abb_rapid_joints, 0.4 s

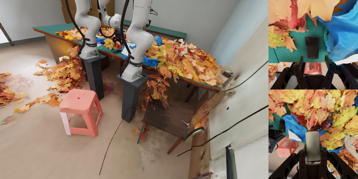R joints -16 -5 40 -117 3 111 -14, 473 -82 599, -2 -2 -100, 62 -78 0, 42. L joints 19 -16 -50 -167 -30 153 -11, 301 168 361, -2 -1 -100, 18 -98 1, 77. Camera -762 -730 832, 67 35 -65, 55 -83 12
T_ROB_R: MoveAbsJ [-16.1,-5.5,40.4,-117.4,3.2,111.2,-13.7], vmax, fine, tool0;
T_ROB_R: g_MoveTo 42.1;
T_ROB_L: MoveAbsJ [18.7,-15.9,-50.0,-167.1,-30.0,153.1,-11.3], vmax, fine, tool0;
T_ROB_L: g_MoveTo 76.8;

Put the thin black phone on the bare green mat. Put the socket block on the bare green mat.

T_ROB_R: MoveAbsJ [-13.0,-5.9,42.2,-119.4,6.4,115.2,-16.8], vmax, fine, tool0;
T_ROB_R: g_MoveTo 1.9;
T_ROB_L: MoveAbsJ [13.8,-33.3,-41.6,-166.3,-30.9,135.8,-7.3], vmax, fine, tool0;
T_ROB_L: g_MoveTo 77.1;
